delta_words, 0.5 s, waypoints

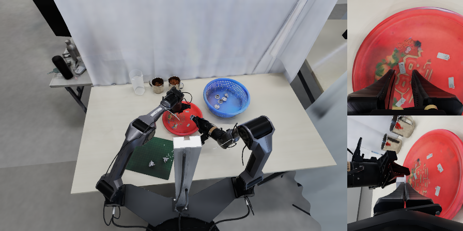R 117 860 513, -56 37 74, 51 86 -5, 2. L 14 918 604, 0 98 22, 100 -2 7, 26. Camera 972, 0 85 53, 100 0 0

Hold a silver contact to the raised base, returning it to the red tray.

R left 2 up 6 near 1 tipaway 1 tipleft 2 close 2 L left 1 near 2 tipleft 1 close 1
